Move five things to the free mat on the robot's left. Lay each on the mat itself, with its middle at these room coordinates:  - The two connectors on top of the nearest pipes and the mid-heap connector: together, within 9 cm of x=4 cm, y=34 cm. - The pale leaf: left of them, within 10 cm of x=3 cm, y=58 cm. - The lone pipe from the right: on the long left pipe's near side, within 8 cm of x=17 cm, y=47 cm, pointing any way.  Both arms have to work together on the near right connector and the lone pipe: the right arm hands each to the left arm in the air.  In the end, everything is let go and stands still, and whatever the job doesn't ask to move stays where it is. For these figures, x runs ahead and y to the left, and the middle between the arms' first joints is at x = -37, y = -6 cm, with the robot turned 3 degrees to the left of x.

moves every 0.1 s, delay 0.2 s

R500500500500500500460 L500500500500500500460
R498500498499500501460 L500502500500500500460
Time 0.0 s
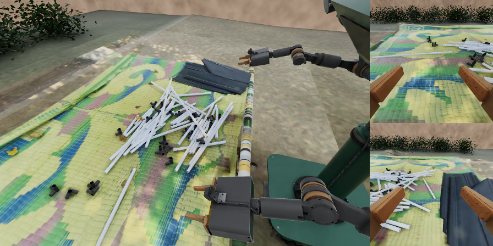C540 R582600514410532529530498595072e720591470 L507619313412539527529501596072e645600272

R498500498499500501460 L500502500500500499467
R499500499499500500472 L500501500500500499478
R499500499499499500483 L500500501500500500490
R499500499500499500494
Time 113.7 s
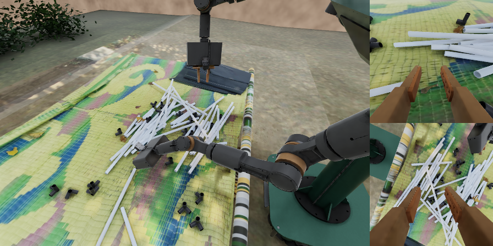C540 R523593435500594466401497490030e591495440 L449656381429563532541501591023e565592319

L500503500
L499503499
L499503500
L500503500
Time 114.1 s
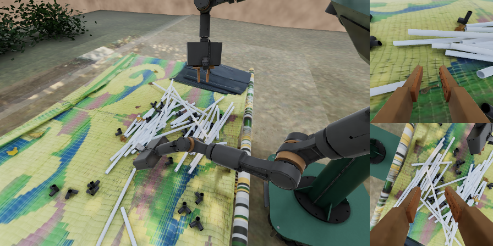C540 R523593435500594466401497490030e591495440 L449657381429563531541500591021e565591320

L500503500
L499503500
L499503500500499500500
L499503500
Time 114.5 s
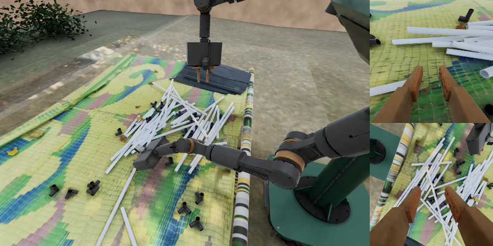C540 R523593435500594466401497490030e591495440 L449658381429563531541501591021e564591320

L500503501e496500496
L500503500500500500494e496500495
L499503499500500501494
L499503499
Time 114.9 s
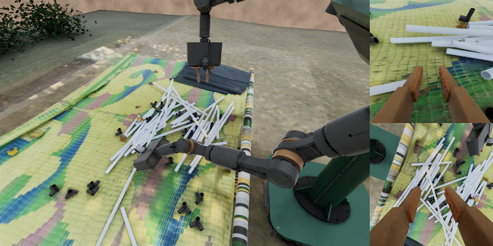C540 R523593435500594466401497490030e591495440 L449659382428562531540500592020e563590320

L500504500
L500503500
L500503500
L500503500
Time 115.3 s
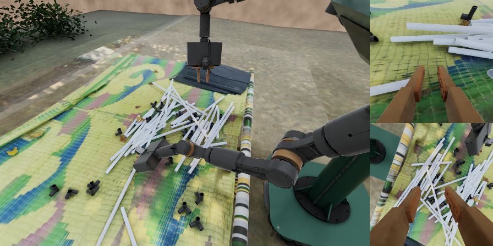C540 R523593435500594466401497490030e591495440 L449661381428562531539500592016e563590320

L499503500
L499503500
L499503500500499500500
L500503500
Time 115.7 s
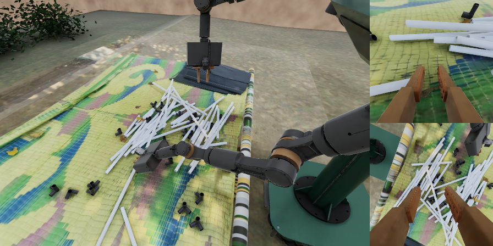C540 R523593435500594466401497490030e591495440 L448662381428562531539500592016e562589320

L500503501
L500503500e494499495
L500503500e494499495
L500503500
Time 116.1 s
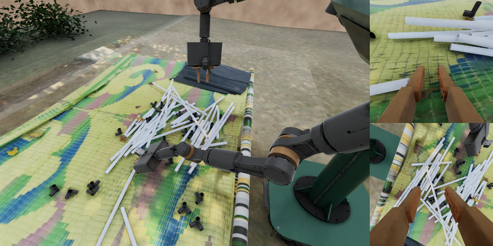C540 R523593435500594466401497490030e591495440 L448663381427562530538500592016e561588321

L500503500
L500503500
L500503500
L499503500
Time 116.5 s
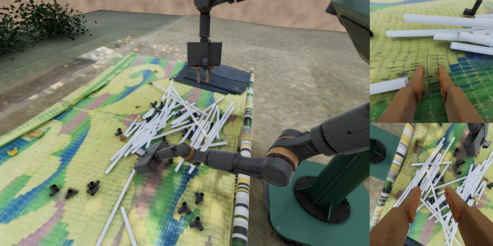C540 R523593435500594466401497490030e591495440 L448664381427562530538500592016e559587320

L500503500
hold
L500500500
hold
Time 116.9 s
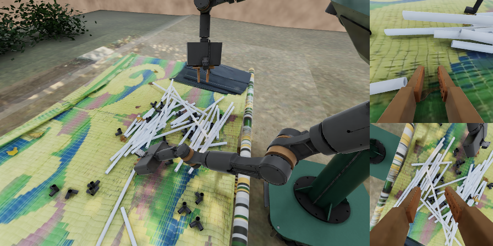C540 R523593435500594466401497490030e591495440 L448665381427562530538500592016e558586320

hold
hold
L500501500
L500502500
L500500500
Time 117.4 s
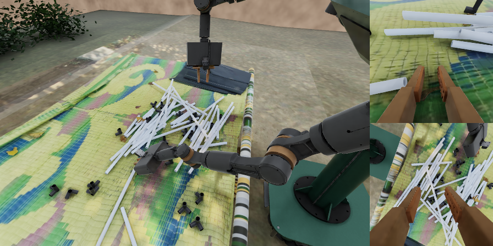C540 R523593435500594466401497490030e591495440 L448665381427562530538500592016e558586320

L500500500
hold
hold
hold
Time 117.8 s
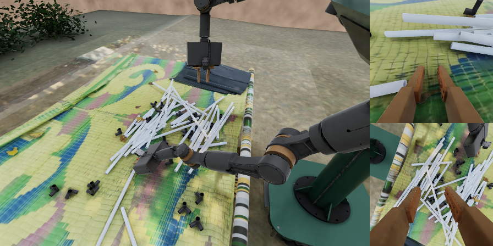C540 R523593435500594466401497490030e591495440 L448665382427562530539500592016e557586320

hold
L500501500
L500502500
L501503500
L501503499
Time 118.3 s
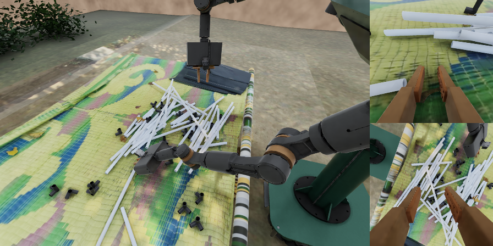C540 R523593435500594466401497490030e591495440 L448665382427562530538500592016e557586320

L500503499
L500500500
L500500500
L499498501
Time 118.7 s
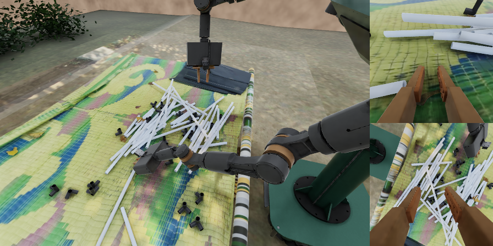C540 R523593435500594466401497490030e591495440 L447665382427561531539500592016e556585319

hold
hold
hold
L502502499
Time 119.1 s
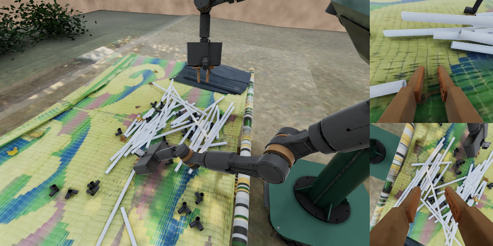C540 R523593435500594466401497490030e591495440 L448665382427562531539500592016e556585320

L504504498
L507504497499500499500
L508502496498500497500
L510502496499503496500
L510501497500506497500
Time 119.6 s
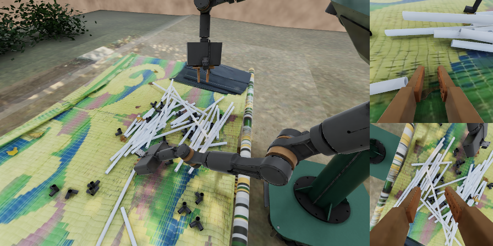C540 R523593435500594466401497490030e591495440 L449665381428562530539501592016e559587319

L510501496500507497500
L509501495499507497500
L508501494498507498500
L507501494498507499500e493504473
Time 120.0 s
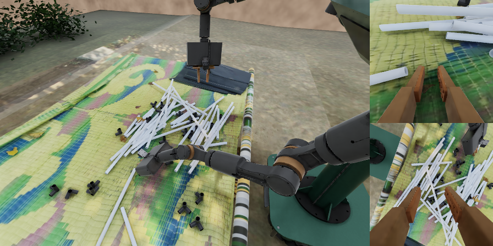C540 R523593435500594466401497490030e591495440 L453665380434566536547499588016e562592314

L508501493499508499500
L508501492498508498500
L507501492498508498500
L507501493499508499500
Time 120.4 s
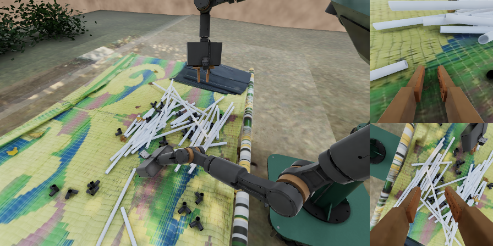C540 R523593435500594466401497490030e591495440 L456665378440568542557499582016e560593304

L507501492498507499500e495499482
L507502491498507499500e495498484
L507501492499507499500
L506501492498507499500
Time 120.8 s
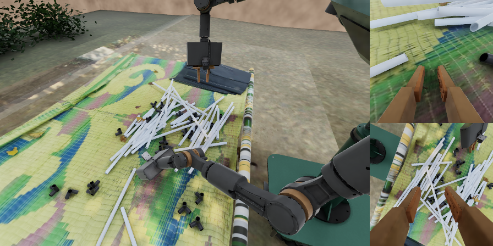C540 R523593435500594466401497490030e591495440 L459664376446570547566500575016e556592294

L506501491498508499500
L506501491498508499500
L505501490498507499500e493494486
L505501490498508499500e494495488
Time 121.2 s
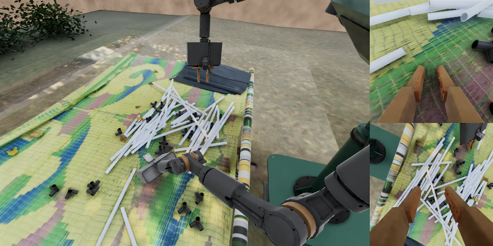C540 R523593435500594466401497490030e591495440 L463664374453571552574499567016e552590287

L505501491498507499500
L504500490498507499500
L505500490498508499500
L504501490498508500500
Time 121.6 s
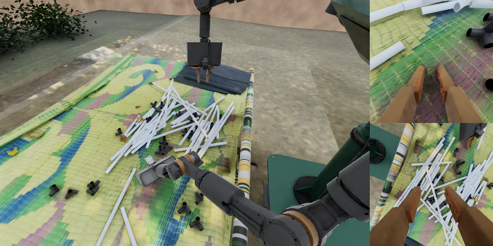C540 R523593435500594466401497490030e591495440 L465664371460573555581500559016e549587281

L504500490498507500500e498497494
L504500490498507499500e501500496
L504501491499507499500
L503500491499507500500
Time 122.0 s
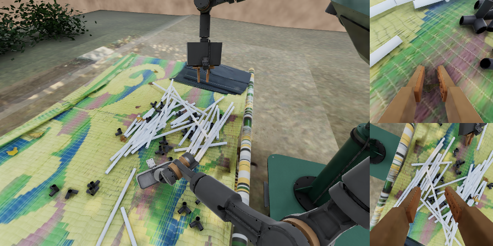C540 R523593435500594466401497490030e591495440 L467665367468575557587501549016e545583277

L503500490499507500500
L503501489498507499500e502501501
L502501490498507499500e504504503
L504501491499507499500
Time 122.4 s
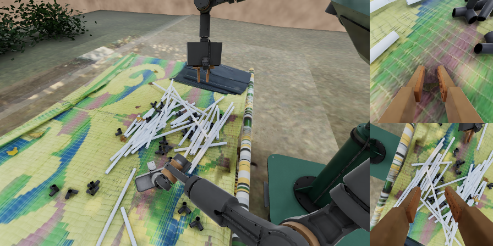C540 R523593435500594466401497490030e591495440 L469664364474576560592500540016e544581275

L502500490499507500500
L501500490499506500500
L502501490498506500500e502502503
L502501489498506500500e503504505
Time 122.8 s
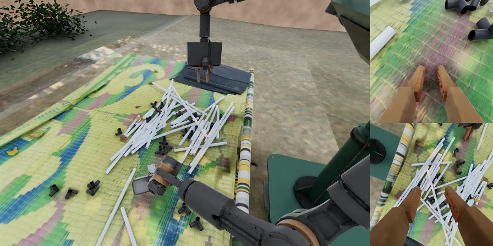C540 R523593435500594466401497490030e591495440 L471664360482577561596500529016e544582276

L503501491499503499500
L502501490
L502501489
L502501489498500500500
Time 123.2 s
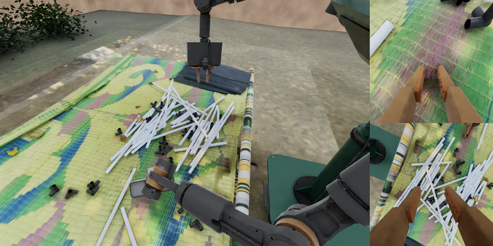C540 R523593435500594466401497490030e591495440 L471664356486578560597500522016e545582276

L502501489e508507499
L502501490e510509500
L504502491
L503502490498500499500
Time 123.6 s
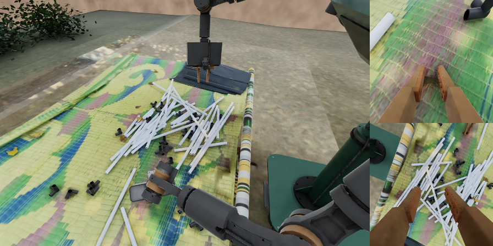C540 R523593435500594466401497490030e591495440 L472664352486579559597501522016e547583273

L502501489
L502500490
L502501489e508506498
L502501489498500500500e508507499
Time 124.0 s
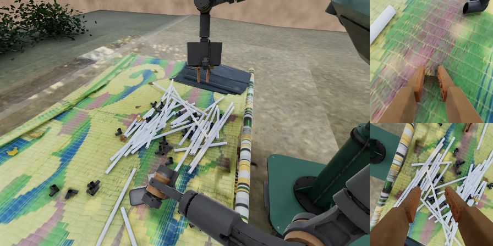C540 R523593435500594466401497490030e591495440 L473664348486580558598500522016e548584271

L503502490
L502501490
L502501490499500499500
L503502489
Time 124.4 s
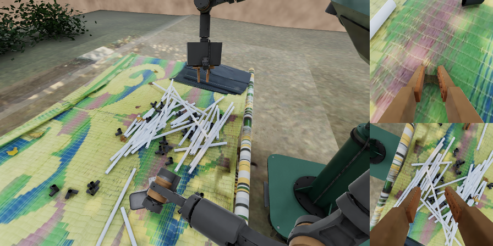C540 R523593435500594466401497490030e591495440 L474664344486581557598501522016e551586270

L503501489498499500500
L502501489e507505498
L503502489e506505500
L503501491499500499500
